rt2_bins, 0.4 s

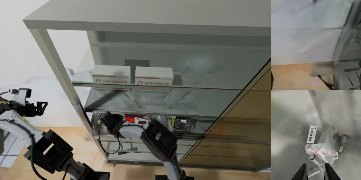R 345 130 65, 77 15 -62, 63 -31 71, 21. L 275 511 294, 83 1 -55, 0 -100 -1, 98. Camera -123 -14 877, 66 2 -75, 5 -100 1

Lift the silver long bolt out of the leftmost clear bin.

0 128 134 123 157 137 88 204 128 128 128 128 128 128 0
